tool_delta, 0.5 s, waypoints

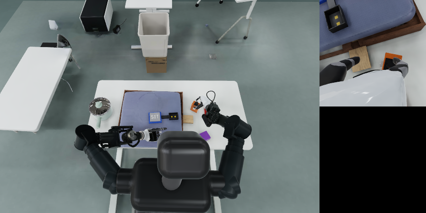R 243 1102 663, -58 81 6, 30 14 94, 59, tips 9 145 168, 8 216 171, -6 152 121, -27 157 118, -48 161 114. L 19 1050 454, 90 -19 39, 4 93 36, 59, tips 38 116 191, 41 187 195, 43 128 145, 61 132 143, 79 133 137. Camera 1241, -1 86 50, 100 1 0

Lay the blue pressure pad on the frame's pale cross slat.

R558400576515518457506t500501500i500500500l500500500 L500500500500500500506t500501500i500500500
